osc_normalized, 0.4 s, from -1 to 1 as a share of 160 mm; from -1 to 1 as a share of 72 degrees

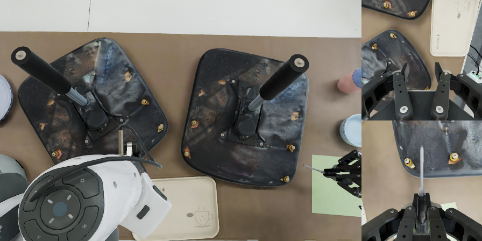R 404 -454 154, -8 42 -90, 94 -27 -21, 14. L 410 102 327, 1 -3 -100, -100 -7 -1, 52. Camera 450 15 874, 15 -1 -99, 1 -100 1

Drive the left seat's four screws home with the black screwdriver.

[0.020, 0.229, 0.057, 0.044, 0.095, -0.179, 0.99, 0.044, -0.303, 0.000, -0.003, -0.003, 0.000, -0.18]
